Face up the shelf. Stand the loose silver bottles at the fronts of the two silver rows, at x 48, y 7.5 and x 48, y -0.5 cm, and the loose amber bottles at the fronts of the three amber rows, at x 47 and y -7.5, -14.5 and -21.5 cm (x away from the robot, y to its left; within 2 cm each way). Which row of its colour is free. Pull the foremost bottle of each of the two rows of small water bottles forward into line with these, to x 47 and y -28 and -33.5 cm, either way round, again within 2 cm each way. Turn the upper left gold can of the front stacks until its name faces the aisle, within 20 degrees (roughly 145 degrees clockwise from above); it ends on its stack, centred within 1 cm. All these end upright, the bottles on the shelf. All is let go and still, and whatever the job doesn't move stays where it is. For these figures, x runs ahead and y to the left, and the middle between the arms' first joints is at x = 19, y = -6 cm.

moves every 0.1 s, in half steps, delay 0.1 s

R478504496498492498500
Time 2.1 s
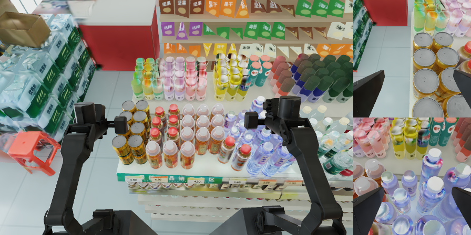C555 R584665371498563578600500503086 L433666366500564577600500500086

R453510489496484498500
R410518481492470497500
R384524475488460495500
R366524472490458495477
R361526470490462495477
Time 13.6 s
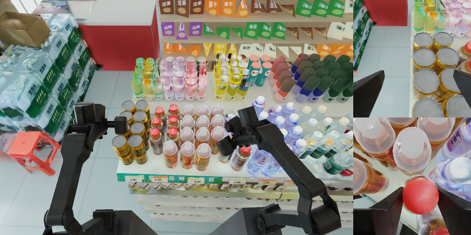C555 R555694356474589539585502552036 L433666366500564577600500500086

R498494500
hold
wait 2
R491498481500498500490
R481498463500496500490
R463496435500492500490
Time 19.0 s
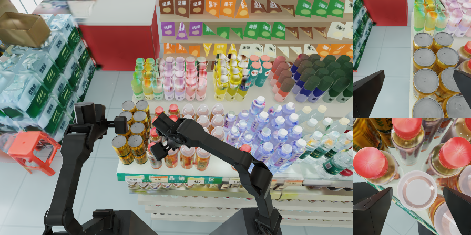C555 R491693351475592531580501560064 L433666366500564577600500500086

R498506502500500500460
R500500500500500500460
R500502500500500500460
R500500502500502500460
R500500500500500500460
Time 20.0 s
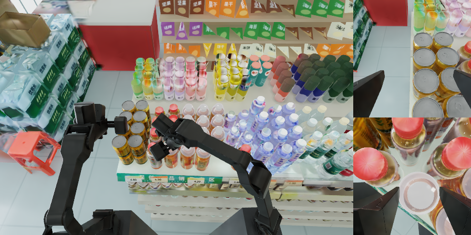C555 R491694351476592530580502560046 L433666366500564577600500500086

R496474498
R496478498
R498488502
R498494500
R498492500
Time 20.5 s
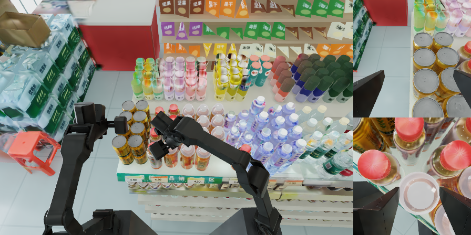C555 R490691351476592530580501560046 L433666366500564577600500500086

R498492500
R500494500
R500496500
R498496500
hold
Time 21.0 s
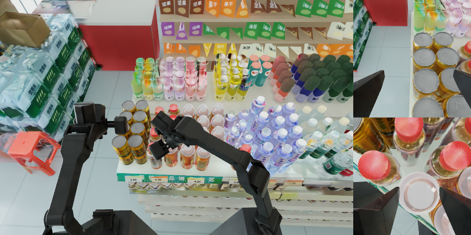C555 R490691351475592530580502560046 L433666366500564577600500500086

hold
hold
R503502484500508500490
R501500466498514500490
R509498433498526500490
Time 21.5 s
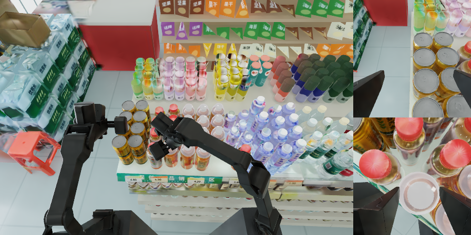C555 R491691349477592531582501557046 L433666366500564577600500500086

R517498412498536500490
R545500410498546498490
R572502418498552498490
R604502448498554498490
R624502471498554498490
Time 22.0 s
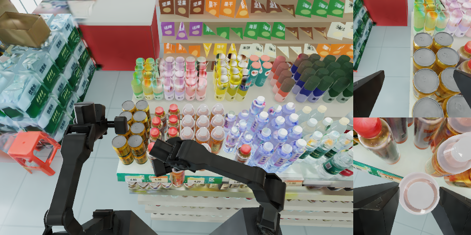C555 R499690331488592536595501530046 L433666366500564577600500500086

R635504488500550498490
R636504494500550498490
R631504502500550498490
R629504510498554498490
R599506537500552496490
